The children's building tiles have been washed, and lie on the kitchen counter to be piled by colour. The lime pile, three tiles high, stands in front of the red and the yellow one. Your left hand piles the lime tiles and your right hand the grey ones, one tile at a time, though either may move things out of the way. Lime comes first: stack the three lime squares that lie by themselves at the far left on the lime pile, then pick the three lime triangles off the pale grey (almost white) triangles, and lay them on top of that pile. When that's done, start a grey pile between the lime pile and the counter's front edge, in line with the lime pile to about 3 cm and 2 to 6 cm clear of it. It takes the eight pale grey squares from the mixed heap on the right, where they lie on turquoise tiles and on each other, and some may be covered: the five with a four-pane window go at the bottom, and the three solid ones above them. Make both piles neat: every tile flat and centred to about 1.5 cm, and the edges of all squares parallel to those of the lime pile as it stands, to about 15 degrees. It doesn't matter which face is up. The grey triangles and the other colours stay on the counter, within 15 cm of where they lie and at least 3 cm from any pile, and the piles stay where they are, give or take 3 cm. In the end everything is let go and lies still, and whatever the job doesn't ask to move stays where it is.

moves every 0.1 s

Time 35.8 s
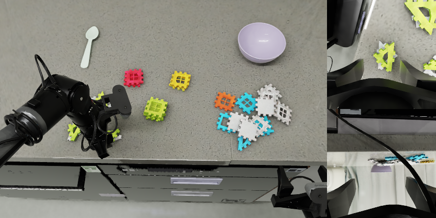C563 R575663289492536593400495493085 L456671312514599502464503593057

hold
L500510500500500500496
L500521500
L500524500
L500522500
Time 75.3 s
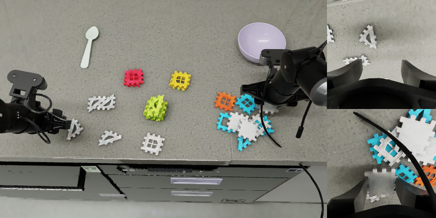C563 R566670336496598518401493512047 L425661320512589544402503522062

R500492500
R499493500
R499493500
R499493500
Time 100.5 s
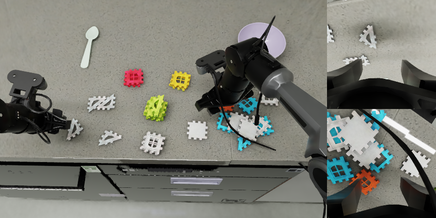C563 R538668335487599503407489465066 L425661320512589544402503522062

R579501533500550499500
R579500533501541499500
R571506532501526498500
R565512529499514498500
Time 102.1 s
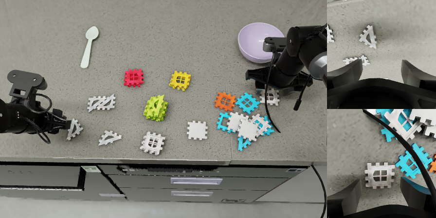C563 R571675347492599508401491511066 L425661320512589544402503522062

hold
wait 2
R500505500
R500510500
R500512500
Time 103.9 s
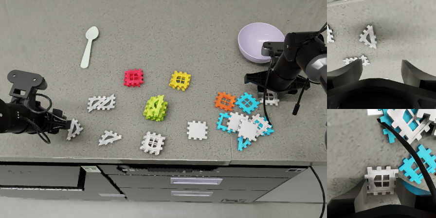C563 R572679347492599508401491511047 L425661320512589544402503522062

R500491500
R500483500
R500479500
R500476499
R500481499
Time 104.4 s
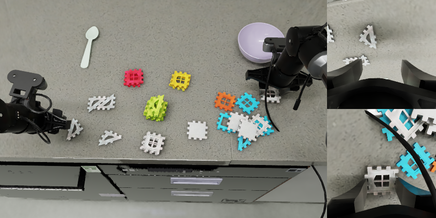C563 R572675347492599507401491511047 L425661320512589544402503522062

R500487500
R500492500
R500494500
R500494500
R500494500
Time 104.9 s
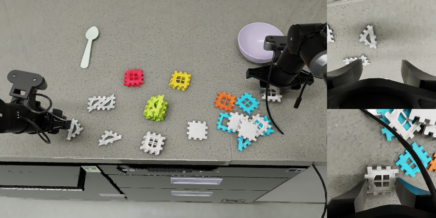C563 R572674347492599507401491511047 L425661320512589544402503522062

R500495500
R500496501
R500498501
hold
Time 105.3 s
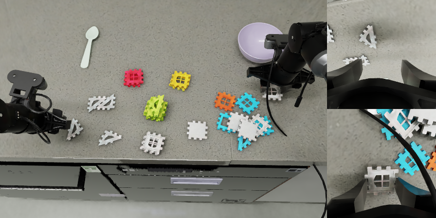C563 R572673347492599508401491511047 L425661320512589544402503522062

hold
hold
R494492497501499500490
R487484494503497500490
R464486484502487500490
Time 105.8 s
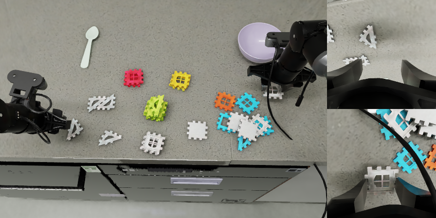C563 R570669347492599510401491509047 L425661320512589544402503522062

R443492474499477500490
R427501466497462499490
R423505462496451498490
R422506461498443499490
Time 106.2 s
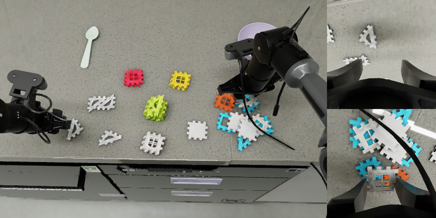C563 R547667339490599506406492466047 L425661320512589544402503522062

R422505460499438499490
R421505460500439500490
R421505460500442500490
R421504461501453501490
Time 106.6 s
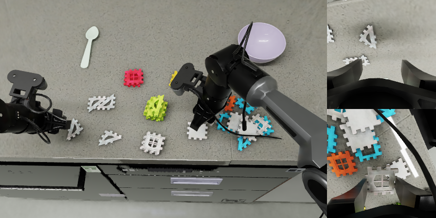C563 R519666329489599499449494414047 L425661320512589544402503522062

R420505462501463502490
R421507462500479503490
R423507463500490504490
R441515470498497502490
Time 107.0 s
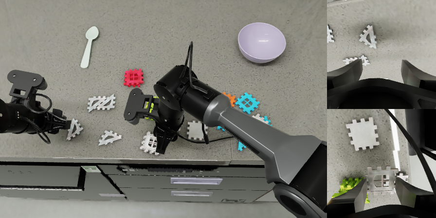C563 R493667318487599499474496403047 L425661320512589544402503522062

R458523477496501500490
R477525487496502498490
R489522493497502498490
R494513495
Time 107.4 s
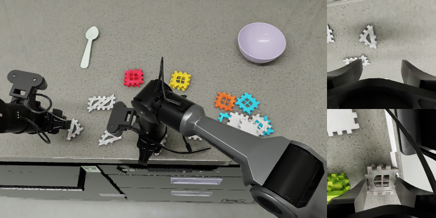C563 R487674314489599496473493404047 L425661320512589544402503522062

R495507497
R495504497
R495504497
R495504496
R495504496
R496504497
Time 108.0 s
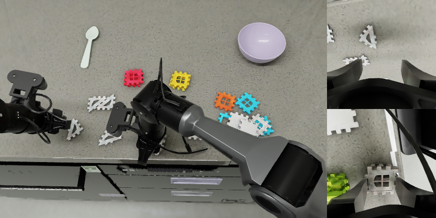C563 R486674314489599496473493404047 L425661320512589544402503522062

R497503497
R499502498
hold
hold
hold
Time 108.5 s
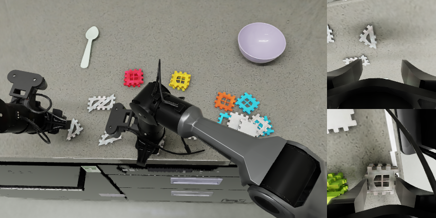C563 R486675314489599496473493404047 L425661320512589544402503522062

R500500499499500500521
R500500500499500500521
R500500500500500500516
hold
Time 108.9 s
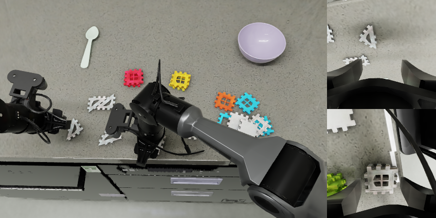C563 R485675314489599495473493404066 L425661320512589544402503522062

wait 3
R501493500
R503486500501500502500
R523483503
R542480506500500500500
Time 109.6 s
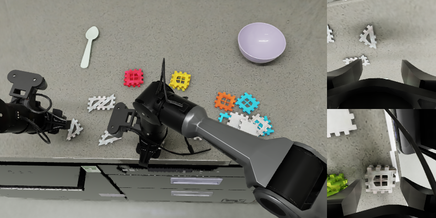C563 R489672313488599496473493404066 L425661320512589544402503522062

R563485511502501502500
R574492513504502505500
R577496514506503509500
R576498515507504512500
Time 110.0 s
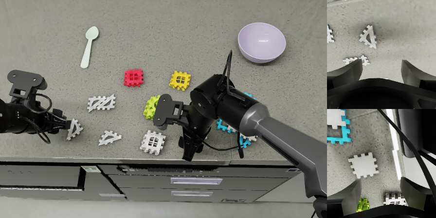C563 R514668316482598500469494405066 L425661320512589544402503522062

R575498515507504512500
R575499515507503511500
R569501514505502507500
R564503512503501504500
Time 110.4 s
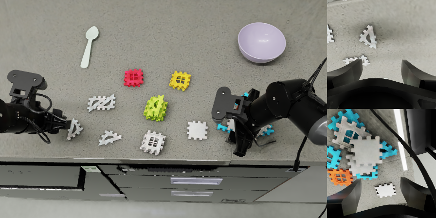C563 R540666319472596508465497406066 L425661320512589544402503522062

R545509509
R529515505
R513515502
R504511502
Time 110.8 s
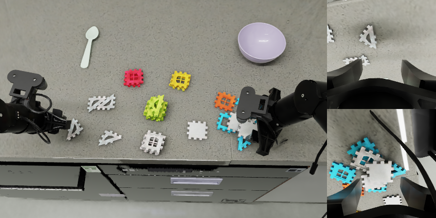C563 R550667320471595509466499406066 L425661320512589544402503522062

R500508502
R499508502
R500508502497501501500
R500508501497501501500
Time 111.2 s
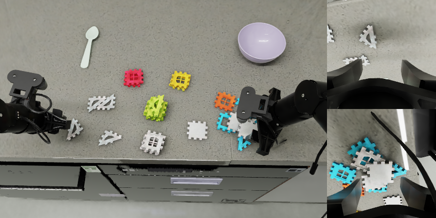C563 R550668320471595509466499406066 L425661320512589544402503522062

R500507501
R499504501
R500502501
hold
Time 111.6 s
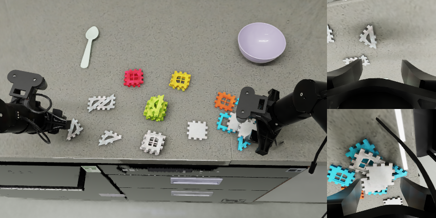C563 R550669320470595508466497406066 L425661320512589544402503522062

hold
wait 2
R499507501
R498515501
R498517501
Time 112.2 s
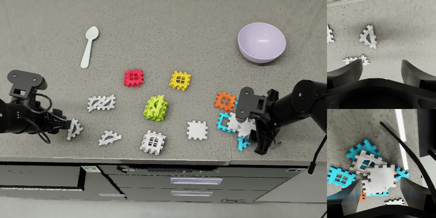C563 R550672321470595508465497406066 L425661320512589544402503522062

R498517499
R498510498
R498505498
R498503497
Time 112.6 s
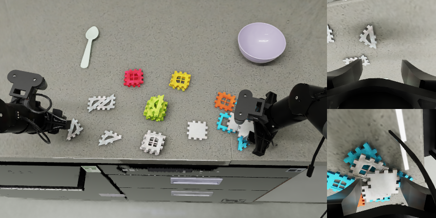C563 R550674321470595508465497406066 L425661320512589544402503522062

R498502497
R498502497
R498502497
R499502497
R499501498
hold
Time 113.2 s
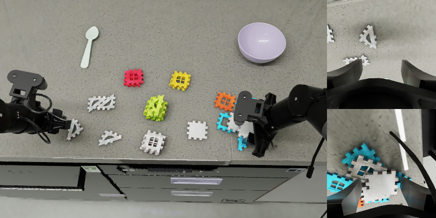C563 R549675321470595508465497406066 L425661320512589544402503522062

hold
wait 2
R500500500500500501460
R500500500500500501460
R500500500500500500460
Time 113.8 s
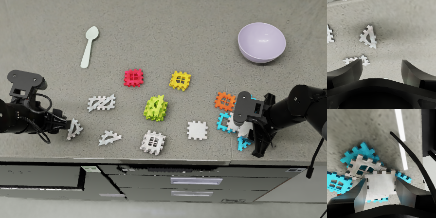C563 R549675321469595507466496406047 L425661320512589544402503522062

R500500500500500500460
R501500500500500500460
R501500500500500500460
R501492500
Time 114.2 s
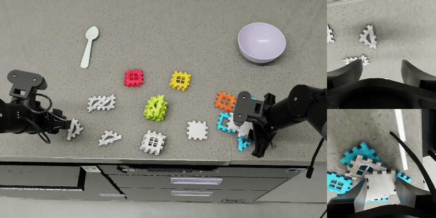C563 R549675321469595507466496406047 L425661320512589544402503522062

R502484499
R502479499
R503476499
R504482500
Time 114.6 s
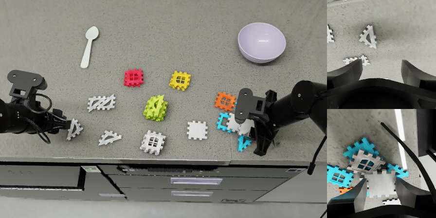C563 R549670320469595507467496406047 L425661320512589544402503522062

R504489501
R503493501
R503494502
R503494502
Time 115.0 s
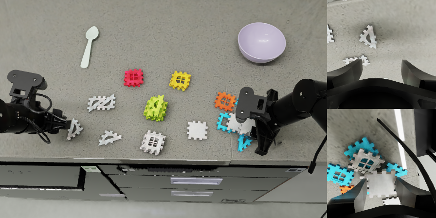C563 R549669320469595507467496406047 L425661320512589544402503522062

R503495502
R502496501
R501497501
hold
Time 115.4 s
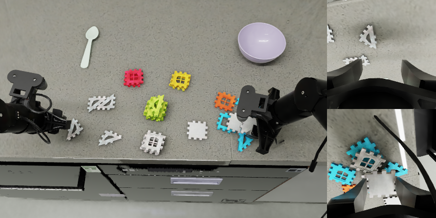C563 R549668321469595508466497406047 L425661320512589544402503522062

hold
hold
hold
R490500506
R479499513500500499490
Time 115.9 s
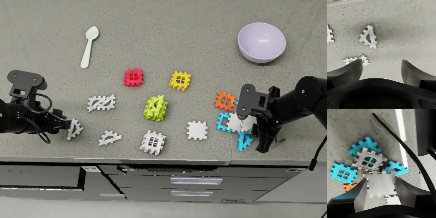C563 R549667322470595509466497406047 L425661320512589544402503522062

R460499525497500495490
R445501532493500492490
R438502535491500489490
R437501535491500488490
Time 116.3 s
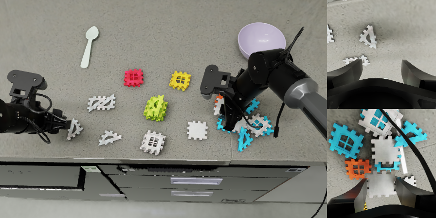C563 R531668335478597502466494406047 L425661320512589544402503522062

R446505529495500492490
R456508524499500495490
R473516514500500497490
R485521508499499497490
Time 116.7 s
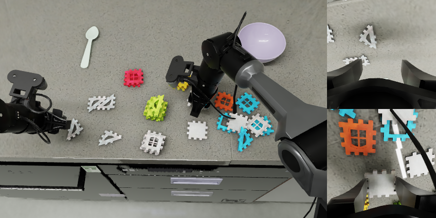C563 R517674342484599496464490407047 L425661320512589544402503522062

R494518503
R497512502
R497502502503499500490
R497497501504499501490
